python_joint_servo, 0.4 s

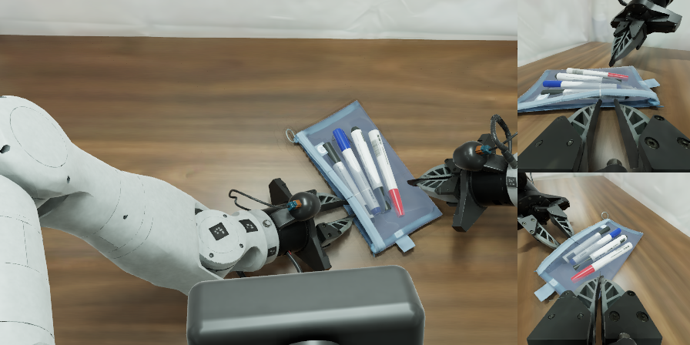R joints -99 -49 93 -93 -1 14 67, 379 -235 32, 32 63 -70, 89 -46 0, 0. L joints 14 -78 55 -91 -83 -31 21, 353 -131 12, 36 -81 -47, -91 -40 0, 25. Camera -5 27 966, 41 -3 -91, -8 -100 0
right.servo_j([-1.720, -0.863, 1.624, -1.617, -0.016, 0.240, 1.175])
right.gripper.move(0.000)
left.servo_j([0.236, -1.366, 0.968, -1.581, -1.442, -0.543, 0.360])
left.gripper.move(0.025)

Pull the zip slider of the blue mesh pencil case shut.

left.servo_j([0.189, -1.230, 0.931, -1.708, -1.641, -0.515, 0.289])
